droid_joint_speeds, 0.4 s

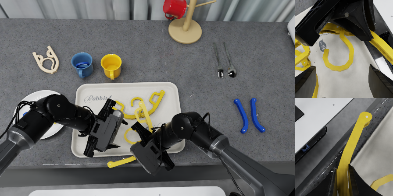R joints 41 80 -55 35 57 -112, 167 -38 60, -13 52 -85, 72 63 28, 12. L joints -30 86 -65 -47 63 111, 221 25 106, -1 -64 -77, -86 40 -32, 67. Camera 12 -16 745, 45 -7 -89, -5 -100 6

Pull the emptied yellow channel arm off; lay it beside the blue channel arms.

[0.00, 0.00, 0.00, 0.00, 0.00, 0.00, 1.00, -0.06, 0.07, -0.05, 0.02, 0.00, -0.03, 0.32]
